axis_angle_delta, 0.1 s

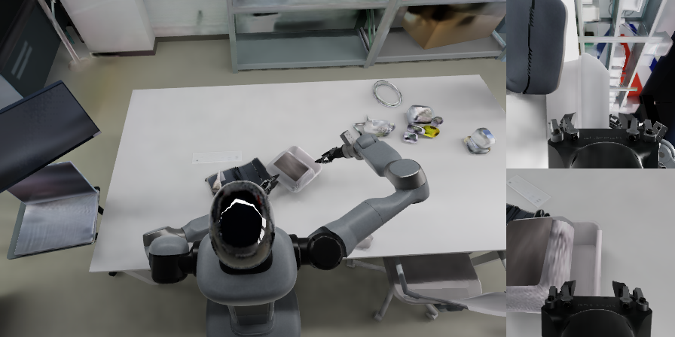R 564 -392 128, 33 47 -81, 67 -73 -15, 60. L 467 -164 111, 64 -77 0, 0 0 100, 70. Camera -196 -16 1339, 51 -2 -86, -6 -100 -1

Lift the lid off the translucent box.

right position: -2.7 -1.2 2.1; rotation: -0.03 -0.32 0.95 1.6; gripper: 7.5
left position: 1.3 -1.5 -0.1; rotation: 0.86 -0.47 -0.21 0.1; gripper: 7.0
